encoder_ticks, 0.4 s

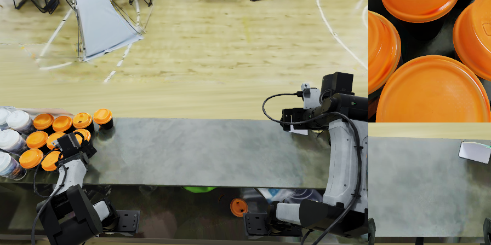R joints -12 76 98 -85 -6 -12, 270 -353 304, 46 0 -89, 1 -100 1, 98. L joints 30 66 29 -13 -13 -14, 240 495 79, 43 52 -74, 76 -65 -1, 98. Camera -134 10 890, 56 3 -83, 2 -100 -2
1906,2918,3166,1082,1983,1913,98,2394,2802,2383,1905,1900,1886,98

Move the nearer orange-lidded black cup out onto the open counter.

1906,2918,3166,1082,1983,1913,98,2396,2802,2383,1909,1901,1889,87
